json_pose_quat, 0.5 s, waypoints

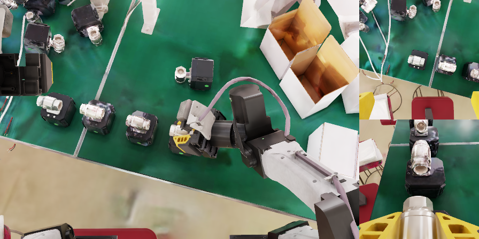R 254 -16 100, 22 83 -51, 96 -27 -1, 29. L 282 272 323, 48 0 -88, 0 -100 0, 93. Camera -11 4 864, 36 -2 -93, -1 -100 2
{"right": {"position": [0.254, -0.016, 0.100], "rotation": [0.304, -0.694, -0.524, -0.390], "gripper": 0.029}, "left": {"position": [0.282, 0.272, 0.323], "rotation": [0.002, 0.968, 0.001, 0.250], "gripper": 0.093}}

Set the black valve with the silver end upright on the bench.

{"right": {"position": [0.255, -0.014, 0.088], "rotation": [0.305, -0.694, -0.527, -0.384], "gripper": 0.012}, "left": {"position": [0.292, 0.256, 0.302], "rotation": [0.021, 0.971, -0.028, 0.238], "gripper": 0.094}}
